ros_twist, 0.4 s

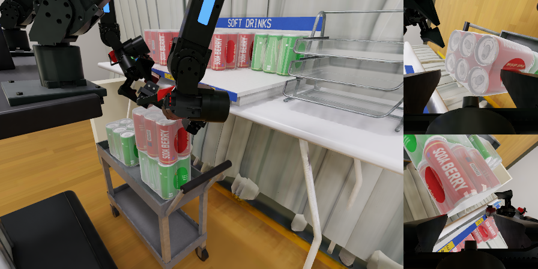R 226 -207 -4, 39 82 -42, -63 57 52, 86. L 248 -33 9, -9 -83 -55, -30 55 -78, 86. Camera -86 -667 205, 61 65 -45, 73 -68 2

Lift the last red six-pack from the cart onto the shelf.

right_twist: {linear: {x: -0.001, y: 0.009, z: -0.054}, angular: {x: 0.00, y: 0.00, z: 0.00}}
right_gripper: {position: 0.086}
left_twist: {linear: {x: 0.001, y: -0.010, z: -0.054}, angular: {x: 0.01, y: 0.02, z: 0.01}}
left_gripper: {position: 0.086}
